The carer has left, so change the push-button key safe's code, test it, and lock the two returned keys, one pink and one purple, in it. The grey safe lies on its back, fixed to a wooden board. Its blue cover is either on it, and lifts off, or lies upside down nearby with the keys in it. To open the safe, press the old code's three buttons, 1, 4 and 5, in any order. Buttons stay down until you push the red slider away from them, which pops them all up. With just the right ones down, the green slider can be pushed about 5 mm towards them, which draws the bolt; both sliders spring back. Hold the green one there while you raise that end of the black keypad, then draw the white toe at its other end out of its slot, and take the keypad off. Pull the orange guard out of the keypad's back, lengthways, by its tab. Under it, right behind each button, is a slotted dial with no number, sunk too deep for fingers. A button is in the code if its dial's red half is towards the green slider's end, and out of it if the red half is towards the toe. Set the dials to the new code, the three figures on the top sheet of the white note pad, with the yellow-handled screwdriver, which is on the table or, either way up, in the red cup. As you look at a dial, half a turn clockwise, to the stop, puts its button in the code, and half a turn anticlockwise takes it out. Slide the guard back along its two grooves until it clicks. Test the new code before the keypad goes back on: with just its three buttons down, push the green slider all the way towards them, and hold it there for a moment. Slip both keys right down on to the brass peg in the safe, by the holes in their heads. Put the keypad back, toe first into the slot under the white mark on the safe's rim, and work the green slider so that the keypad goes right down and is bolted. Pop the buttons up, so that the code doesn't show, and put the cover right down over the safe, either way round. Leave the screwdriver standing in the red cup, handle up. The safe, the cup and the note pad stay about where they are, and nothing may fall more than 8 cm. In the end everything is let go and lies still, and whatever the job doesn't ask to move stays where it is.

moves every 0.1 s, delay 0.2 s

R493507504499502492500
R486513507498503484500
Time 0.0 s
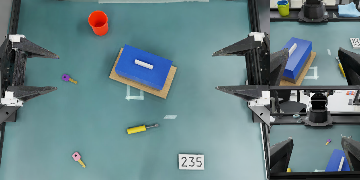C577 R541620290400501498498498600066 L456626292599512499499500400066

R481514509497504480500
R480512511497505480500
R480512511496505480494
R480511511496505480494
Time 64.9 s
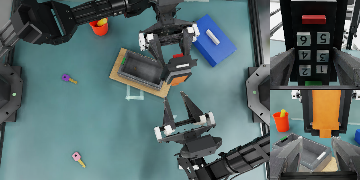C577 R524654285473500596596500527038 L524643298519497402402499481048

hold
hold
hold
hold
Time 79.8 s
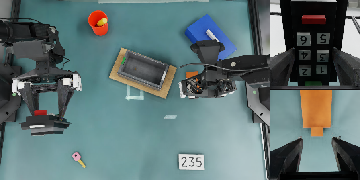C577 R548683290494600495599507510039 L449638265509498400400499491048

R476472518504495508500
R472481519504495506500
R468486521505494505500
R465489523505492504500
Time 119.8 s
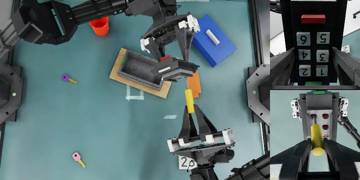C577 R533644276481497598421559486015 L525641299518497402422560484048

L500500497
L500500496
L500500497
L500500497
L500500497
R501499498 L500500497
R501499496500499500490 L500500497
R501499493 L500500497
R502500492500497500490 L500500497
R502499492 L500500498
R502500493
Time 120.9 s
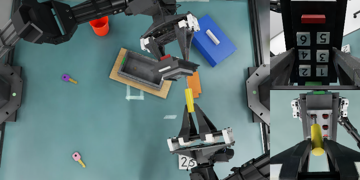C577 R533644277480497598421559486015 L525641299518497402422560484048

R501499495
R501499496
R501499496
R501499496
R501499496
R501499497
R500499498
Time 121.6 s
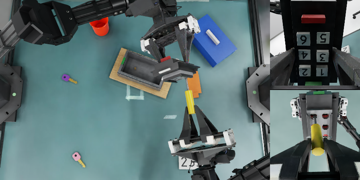C577 R533644275479497598421559485015 L525641298517497402422560484048

L500500503
L500499503
L500500503
L500500503
L500499503
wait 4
R500501501500501500490
R499500503
R499500505500502500490
R499500507500503500490
R499501506
R499501506
R499500504
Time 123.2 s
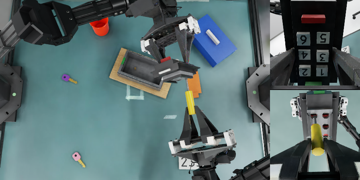C577 R533644276479497598421559485015 L525641298518497402422560484048

R499500504
R500501503
R500501503
R500501502
L500500498
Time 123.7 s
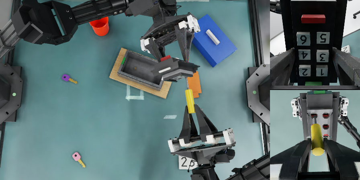C577 R533644276480497598421560486015 L525641299518497402422560484048

L500500498
L500501497
L500500498
L500500498
L500501497
L500500497
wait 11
R500500498
R501500496500498500490
R501499493
R501499491500497500490
R501499492500497500490
R501500493
R501500495 L500500503
R501500495 L500500503
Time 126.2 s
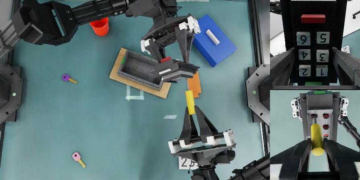C577 R534644275480497598421559485015 L525641298517497402422560484048

R501500495 L500500503
R501500495 L500500503
R501500496 L500500503
R501499497 L500500503
R500500498 L500500504
L500500504
L500500504
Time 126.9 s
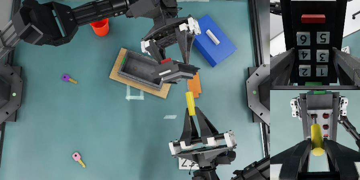C577 R534644274478497598421560484015 L525641297517497402422560485048

L500500504
L500500504
L500500504
hold
hold
L500501502
L500501502
L500501502
L500501502
L500501502
L500501502
L500501502
L500501502
hold
hold
hold
hold
hold
R500499500
R500499500
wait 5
R500499503
R500499505500502501490
R499499508
R499499510500503501490
R499499509500503501490
R500499506
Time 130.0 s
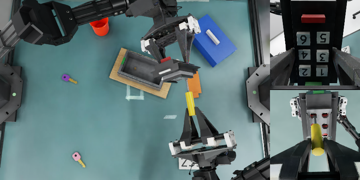C577 R533644275479497598421560485015 L525640298517497402422560484048

R500499504
R500499504 L500500497
R500499504 L500500497
R500499504 L500500497
R500499504
R500499503
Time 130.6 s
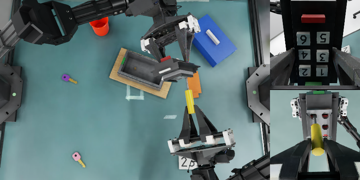C577 R533644276480497598421559486015 L525640298518497402422560484048

R501499503
L500501497
L500501497
L500500497
L500501497
hold
L499501498
L499500498
hold
L500499498
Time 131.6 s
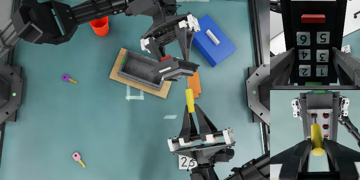C577 R533644276480497598420559486015 L525641299519497402422560483048

hold
L500499498
L500499498
hold
R500501498
R500500495500499500490 L500499498
R501500493500498499490
R501500491500497500490 L500499498
R501500491500497500490
R501500492
R501501493
R501501494
R500501495
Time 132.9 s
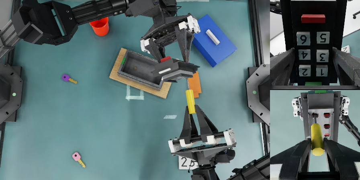C577 R534643276480496598420559486015 L525641298518497402422560484048

R500501496 L500499503
R500501498 L500499505
L500499504
L500500504
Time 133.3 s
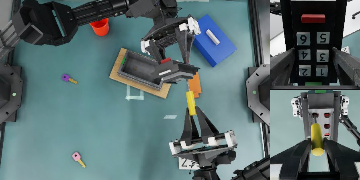C577 R534643275479496598421559485015 L525641297517497402422560485048

L500499504
L500499504
L500499504
L500500504
L500500503
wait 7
R500500497500499499490
R501500494500498499490
R501500494
R501500497
hold
R501500501499500505490
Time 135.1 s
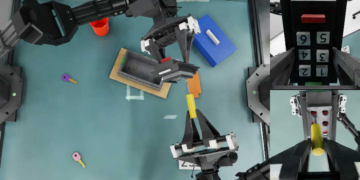C577 R534644273477497597421559483015 L525641298517497402422560484048

R501500501497500510490
R501501501497500513490
R502501501497501514490
R501501501498501509490
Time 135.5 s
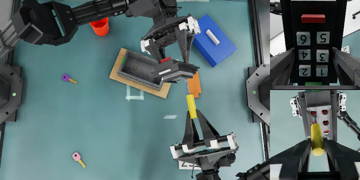C577 R534644273476497597417552481015 L525641298517497402422560484048

R501500501499501503490
hold
hold
hold
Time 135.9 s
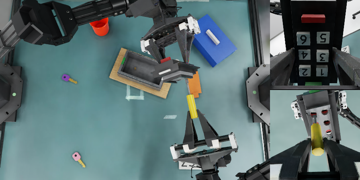C577 R534644273477497597412543481015 L525641298517497402422560484048

hold
R500499504
R499499507500502501490
R499499507
R499499506
R500499504
R500498502
R500498502
R500499501
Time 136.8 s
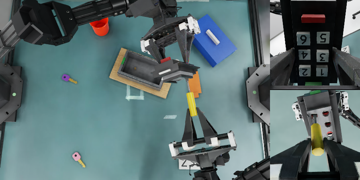C577 R534644274479497598411543482015 L525641298517497402422560484048

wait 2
R500499503500501500490
R500499506500502499490
R499499508500503499490
R499500507
R499500504
R500500502
hold
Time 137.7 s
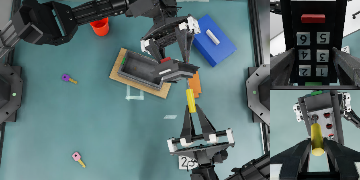C577 R534644276481497598411543484015 L525641298517497402422560484048

hold
hold
hold
hold
hold
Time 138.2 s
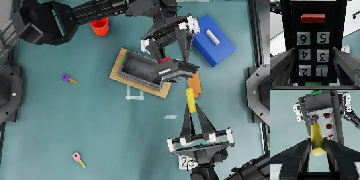C577 R534644277481497598411543484015 L525641298518497402422560484048

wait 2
R500499501498500514490
R501499501496500527490
R501499500495500533490
R501499500495500534490
R501499500495499535490
R501499500495499536490
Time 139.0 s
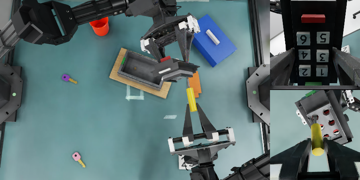C577 R534643277482496598402513482015 L525641298518497402422560484048

R501500500495499535490
R501500500495500535490
R501500500495500535490
R501500500495499536490
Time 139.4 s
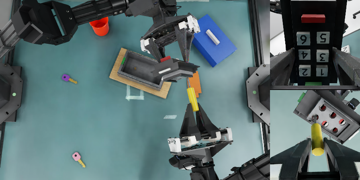C577 R535643277482496598407467482015 L525641298518497402422560484048

R501500500495499536490
R501500500495500536490
R501500500495500536490
R500500499495499536490
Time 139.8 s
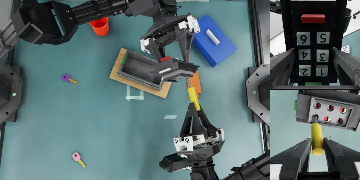C577 R535643277483495598431429485015 L525641298518497402422560484048

R500500499494499536490
R500500500494500537490
R500500500494500537490
R500500499495499537490
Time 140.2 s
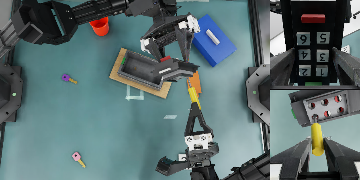C577 R536644277484496599469405491015 L525641298518497402422560484048

R500500499495499537490
R500500499494500537490
R500500499494499537490
R500500499494500537490
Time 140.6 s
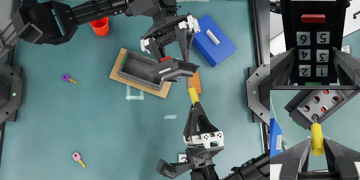C577 R536644277485496599519402499015 L525641298518497402422560484048

R500500499494499537490
R500500499494499537490
R499500499494499537490
R500500499494499537490
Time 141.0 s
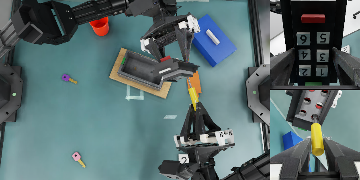C577 R536645278486497599560421506015 L525641298518497402422560484048

R500500499494499537490
R499500499494499537490
R499499499496500524490
R500499499498500511490
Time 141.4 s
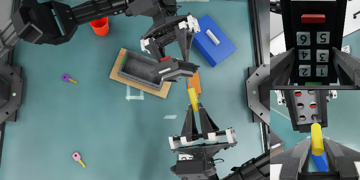C577 R536645277486498599586451511015 L525641298518497402422560484048

R500499499499500505490
R500498499499500504490
R500498499500500497490
R500498499501501490490
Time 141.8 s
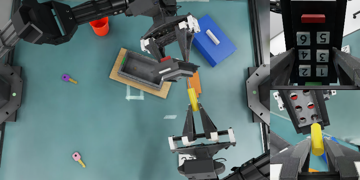C577 R536645277486498599591461513015 L525641298518497402422560484048

R500498499502501485490
R500498499502501483490
R501498492501498490490
R503498486500495497490
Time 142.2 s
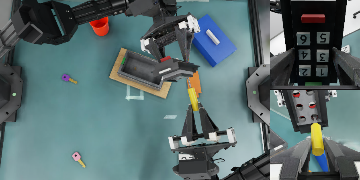C577 R536645278486498599583446511015 L525641298518497402422560484048

R503498481500493500490
R504498478500492500490
R503498483500494500490 L500500505
R498495489501497500490 L500500505
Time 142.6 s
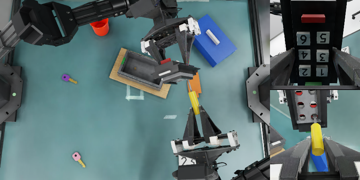C577 R536645275482498598581443514015 L525641297517497401422560485048

R493491494501499499490 L500500505
R490488495502499498490 L500500504
R488487496502500498490 L500500504
R491491497 L501500503
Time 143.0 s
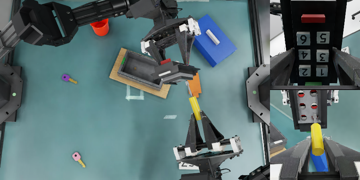C577 R536643272479497598579441515015 L525641297517497401422560485048

R495495497
R497497496
R498498496
R498498495
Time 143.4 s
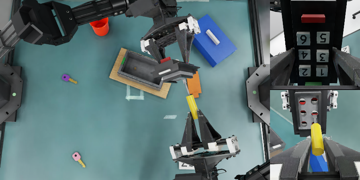C577 R534641272480496598578439513015 L525641298517497402422560485048

R499499497
R499500497
R500500497
R500501498
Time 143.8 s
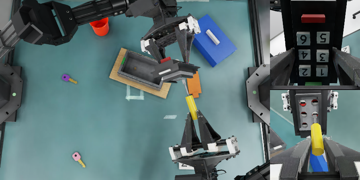C577 R534640272480496598579440514015 L525641298517497402422560484048

hold
hold
hold
hold
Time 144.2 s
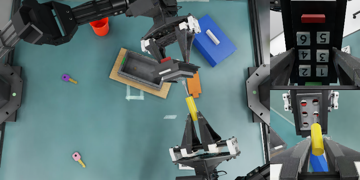C577 R534640271479496598579440514015 L525640298517497402422561484048

R499500503
R499500506500502500490
R499501506
R500500506
R500500505
R500500503
R500501503
R500500503
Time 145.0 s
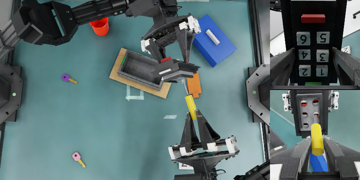C577 R533640272480496598579440514015 L525640298518497402422561484048

R501500502
R501501502
hold
hold
hold
hold
R501500500
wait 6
R500500503500501500490
R499500505500502500490
R498500507500503500490
R499500507
R498500506500503500490
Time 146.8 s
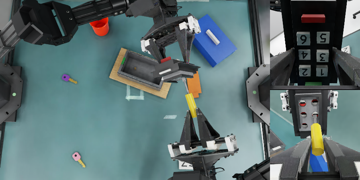C577 R533641274483496598579440511015 L525640298518497402422561484048

R498500506
R499499505
R499500503
hold
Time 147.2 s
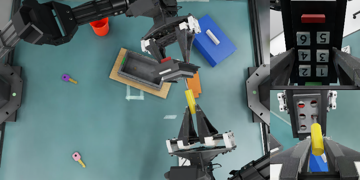C577 R533641276485496599579440510015 L525640298518497402422560484048

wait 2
R500500501502501489490
R500499500503502479490
R500499500504502473490
R500499500505502472490
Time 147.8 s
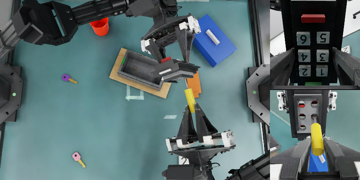C577 R533640276485495599574433508015 L525640298518497402422560484048

R500499500505502471490
R500499500504502471490
R499499500504502471490
R499499500504502472490
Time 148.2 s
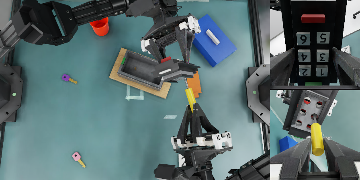C577 R533640276485494599541409501015 L525641298518497402422560484048

R499499499505502472490
R499499500505502472490
R499499499505502472490
R498500499505502472490
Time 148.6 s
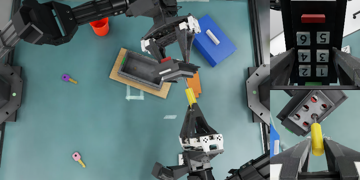C577 R533639276485494599504400494015 L525641298518497402422560484048

R498500500505502471490
R498500499504502471490
R498501499504502472490
R498500500504502472490
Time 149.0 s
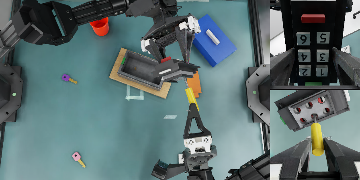C577 R533639276484493598468406488015 L525641298518497402422560484048

R498501499505502471490
R498501499505502471490
R498501500504502471490
R498501500504502471490
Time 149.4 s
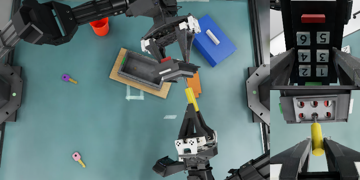C577 R532638276484493598439422484015 L525641298518497402422560484048

R498502500504502471490
R498502500504502471490
R498503500504502470490
R498503500504502470490
